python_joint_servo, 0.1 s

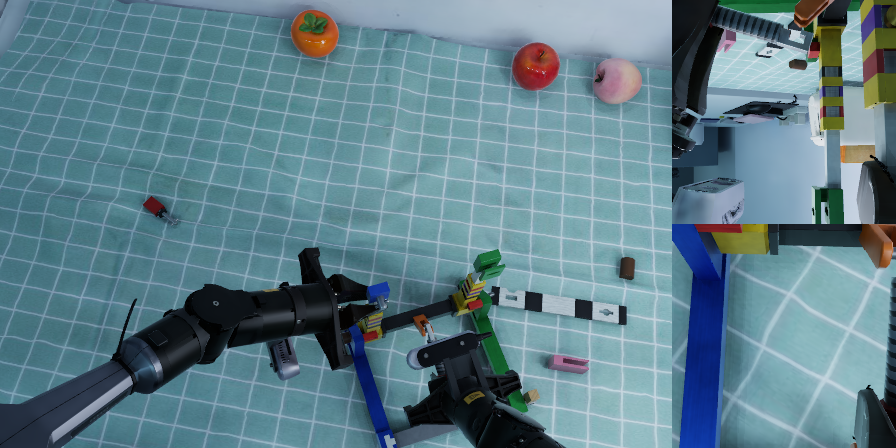R joints 50 78 -33 -31 24 46, 218 -108 83, 45 21 -87, 46 -89 3, 16. L joints -33 82 -45 -89 24 -76, 274 2 192, 39 -77 -50, 90 43 3, 12. Camera -5 3 1022, 41 6 -91, 15 -99 0
right.servo_j([0.869, 1.364, -0.568, -0.535, 0.411, 0.803])
right.gripper.move(0.016)
left.servo_j([-0.582, 1.426, -0.789, -1.550, 0.419, -1.328])
left.gripper.move(0.012)

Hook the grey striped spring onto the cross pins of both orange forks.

right.servo_j([0.860, 1.374, -0.568, -0.535, 0.399, 0.799])
right.gripper.move(0.000)
left.gripper.move(0.000)
